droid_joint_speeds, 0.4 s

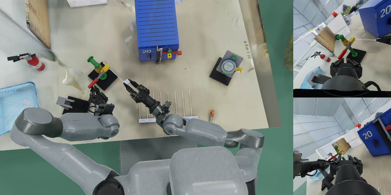R joints -41 61 -42 98 62 23 15, 469 155 143, 73 68 -2, 56 -62 -56, 37. L joints 138 42 -53 -122 -93 -8 -75, 469 326 120, 80 29 -53, -5 -84 -54, 14. Camera 109 85 1492, 20 -1 -98, -8 -100 0

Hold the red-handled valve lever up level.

[0.15, 0.26, 0.03, -0.28, 0.07, -0.08, -0.03, 0.67, 0.00, 0.00, 0.00, 0.00, 0.00, 0.00, 0.00, 0.85]
